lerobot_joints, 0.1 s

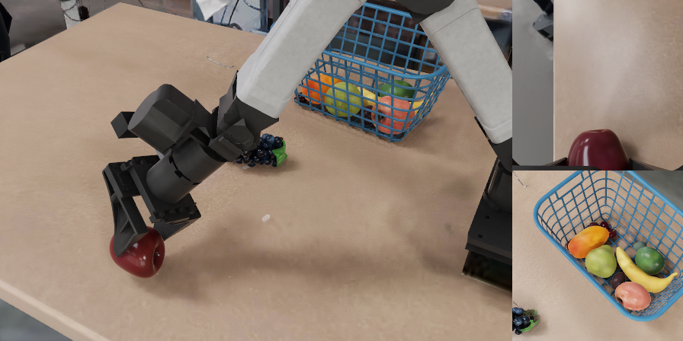R joints 31 127 70 11 4 46, 429 276 57, 63 29 -72, -12 -88 -46, 67. Camera 20 642 605, 40 -67 -63, -86 -50 -1
{"j1.pos": 30.6, "j2.pos": 126.9, "j3.pos": 69.5, "j4.pos": 11.5, "j5.pos": 4.3, "j6.pos": 45.6, "grip.pos": 91}

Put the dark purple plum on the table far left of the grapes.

{"j1.pos": 31.3, "j2.pos": 127.8, "j3.pos": 68.8, "j4.pos": 10.1, "j5.pos": 6.9, "j6.pos": 44.8, "grip.pos": 37}
